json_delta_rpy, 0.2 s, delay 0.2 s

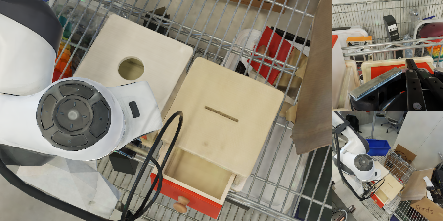R 532 -27 64, 23 16 -96, -3 99 15, 0. Camera 328 -244 888, 32 16 -93, 46 -89 0

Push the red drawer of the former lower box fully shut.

{"arm": {"position": {"x": -6.5, "y": -3.8, "z": 0.3}, "rotation": {"roll": -0.2, "pitch": -0.3, "yaw": 0.1}}}
